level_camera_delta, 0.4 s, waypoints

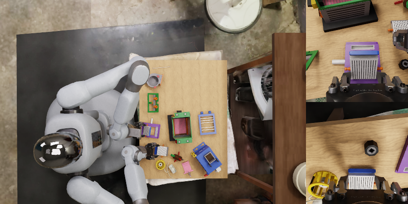R 80 1965 -272, 53 84 -6, 12 0 99, 54. L -2 1948 -150, 45 89 -6, -14 1 -99, 54. Camera 1992, 2 100 1, 100 -2 0

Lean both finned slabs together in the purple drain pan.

R500486501500499500459 L499500500500500500459
